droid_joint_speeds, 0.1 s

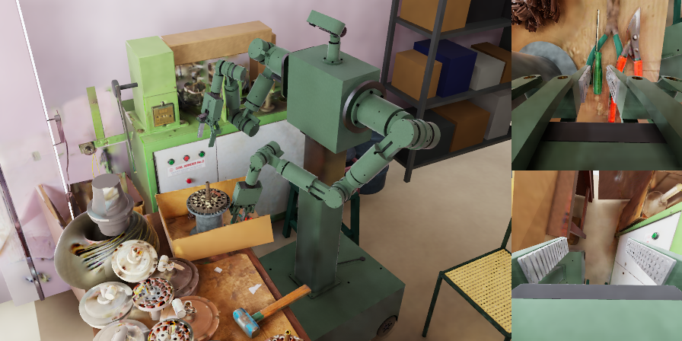R joints 122 -87 71 133 15 -146 -151, 311 -427 199, 27 0 -96, 1 -100 0, 85. L joints -111 -116 155 -71 -11 85 36, 371 -70 37, 8 -29 -95, -96 25 -15, 25. Camera 1213 1297 1374, -46 -68 -56, -83 56 0

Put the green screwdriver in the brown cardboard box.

[0.00, 0.00, 0.00, 0.00, 0.00, 0.00, 0.00, 0.00, -0.02, 0.02, 0.00, -0.19, -0.02, 0.18, -0.04, 0.68]
